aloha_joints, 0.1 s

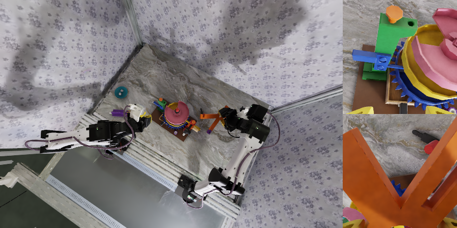R joints 1 118 128 -83 -31 35, 437 -209 234, 23 52 -82, -43 -70 -56, 47. L joints -52 57 62 -49 -28 -42, 234 144 263, 77 -19 -61, -4 -97 25, 32. Camera 168 -44 942, 20 11 -97, 50 -87 0
[-0.912, 0.987, 1.077, -0.850, -0.492, -0.731, 0.35, 0.011, 2.064, 2.228, -1.448, -0.544, 0.614, 0.50]

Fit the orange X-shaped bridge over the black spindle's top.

[-1.026, 1.050, 1.026, -0.584, -0.692, -0.789, 0.34, 0.024, 2.043, 2.169, -1.333, -0.681, 0.800, 0.03]
